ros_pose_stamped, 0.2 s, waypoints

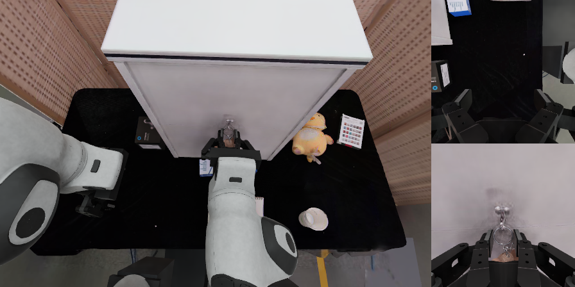R 471 -23 335, 90 5 -44, 3 -100 -5, 28. L 322 250 303, -4 -2 -100, -100 0 4, 85. Camera 263 -3 797, 37 2 -93, 8 -100 1
right_pose: {position: {x: 0.4713, y: -0.0233, z: 0.3348}, orientation: {x: -0.849, y: -0.001, z: -0.528, w: 0.027}}
right_gripper: {position: 0.0279}
left_pose: {position: {x: 0.3225, y: 0.2504, z: 0.3026}, orientation: {x: 0.707, y: -0.707, z: -0.008, w: 0.020}}
left_gripper: {position: 0.0850}

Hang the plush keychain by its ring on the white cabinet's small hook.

right_gripper: {position: 0.0058}
